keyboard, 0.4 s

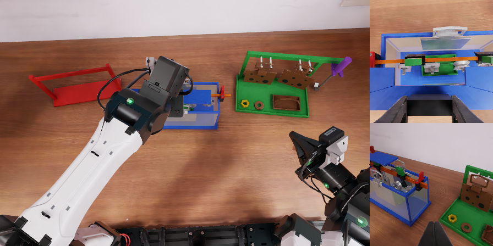R 259 545 172, -52 21 83, 85 0 53, 0. L -52 563 283, 4 83 56, 100 -3 -3, 36. Camera 797, 0 94 35, 100 0 0

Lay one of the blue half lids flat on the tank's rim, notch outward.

L> d24 f1 w47 i3 q1 l1 x36
